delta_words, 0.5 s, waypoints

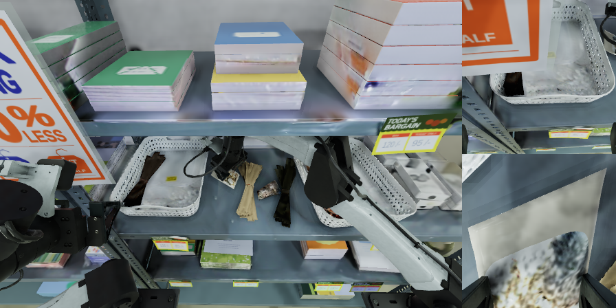R -22 504 471, -15 98 13, 65 0 76, 59. L -266 314 214, 4 55 83, 100 -1 -4, 97. Camera 550, -1 67 75, 100 2 0

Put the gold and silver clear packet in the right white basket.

R right 15 up 14 near 14 tipaway 13 cw 10 tipright 13 close 7 L right 0 tipaway 0 open 1
